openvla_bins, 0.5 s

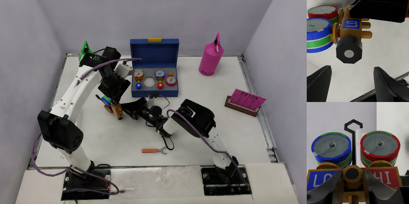R -148 22 985, -79 -52 31, 0 51 86, 22. L -175 -21 868, 16 34 93, 78 54 -33, 47. Camera 939, 0 -52 -85

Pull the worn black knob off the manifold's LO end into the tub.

129 127 128 128 128 128 0 128 128 129 127 128 127 129
